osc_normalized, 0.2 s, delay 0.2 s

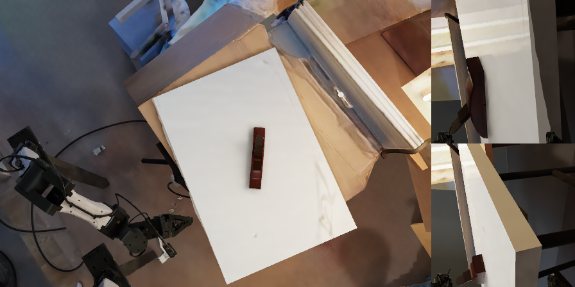R 247 -453 40, 96 0 -27, -27 11 -96, 47. L 297 -222 56, 88 -35 -31, -25 20 -95, 47. Camera 368 -275 1406, 10 14 -98, 82 -57 0

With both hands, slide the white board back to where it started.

[0.009, 0.003, -0.035, -0.008, -0.005, -0.003, -0.03, 0.012, -0.005, -0.054, -0.002, -0.004, 0.001, -0.03]
